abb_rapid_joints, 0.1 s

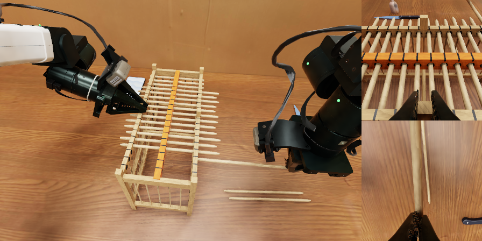R joints 4 78 69 -78 1 -85, 229 -240 176, 6 -1 -100, 100 -3 6, 5. L joints -3 110 83 -62 66 89, 351 80 187, -4 -91 -42, -100 4 0, 12. Camera 23 -31 523, 66 3 -75, 7 -100 2
T_ROB_R: MoveAbsJ [3.8,77.9,68.8,-78.0,0.8,-85.3], vmax, fine, tool0;
T_ROB_R: g_MoveTo 4.6;
T_ROB_L: MoveAbsJ [-2.8,110.0,83.2,-62.5,65.5,89.1], vmax, fine, tool0;
T_ROB_L: g_MoveTo 12.0;

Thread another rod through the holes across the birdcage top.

T_ROB_R: MoveAbsJ [6.8,78.1,68.9,-78.0,1.0,-82.1], vmax, fine, tool0;
T_ROB_R: g_MoveTo 0.0;
T_ROB_L: MoveAbsJ [-2.8,111.4,83.9,-63.3,65.3,89.7], vmax, fine, tool0;
T_ROB_L: g_MoveTo 0.0;
